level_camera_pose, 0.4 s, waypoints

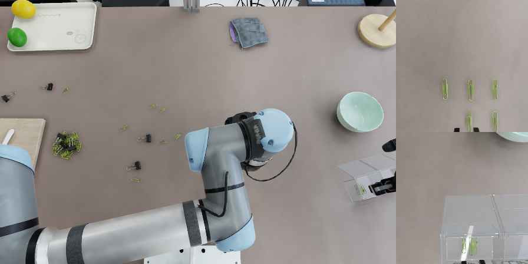R 497 709 94, 0 100 0, 97 0 25, 18. L 131 730 156, 0 100 0, 97 0 24, 18. Camera 785, 1 94 34, 100 -1 0
R624677273500600500597500525018 L533683289500600500597500524018

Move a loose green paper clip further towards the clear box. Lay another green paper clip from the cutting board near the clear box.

R597667281500600500600500510018 L500675304500600500600500509018
